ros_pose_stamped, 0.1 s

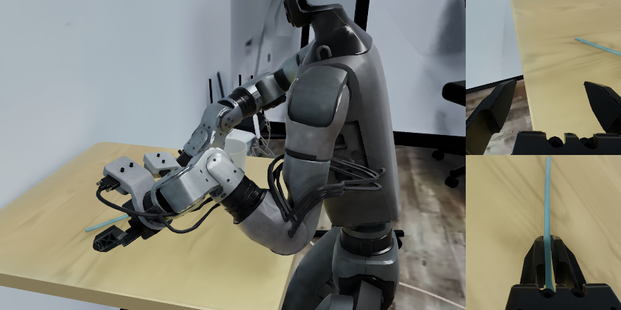R 336 3 16, 57 38 -73, 75 -60 27, 6. L 288 215 89, 75 -21 -62, -24 -97 3, 82. Camera -87 836 508, 27 -88 -38, -96 -29 0
right_pose: {position: {x: 0.3361, y: 0.0026, z: 0.0163}, orientation: {x: -0.815, y: -0.446, z: -0.369, w: 0.033}}
right_gripper: {position: 0.0064}
left_pose: {position: {x: 0.2880, y: 0.2145, z: 0.0894}, orientation: {x: 0.895, y: -0.103, z: 0.428, w: 0.068}}
left_gripper: {position: 0.0818}

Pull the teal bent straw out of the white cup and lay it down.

right_pose: {position: {x: 0.3331, y: 0.0055, z: 0.0155}, orientation: {x: -0.813, y: -0.452, z: -0.366, w: 0.036}}
right_gripper: {position: 0.0000}
left_pose: {position: {x: 0.2880, y: 0.2147, z: 0.0895}, orientation: {x: 0.895, y: -0.103, z: 0.428, w: 0.068}}
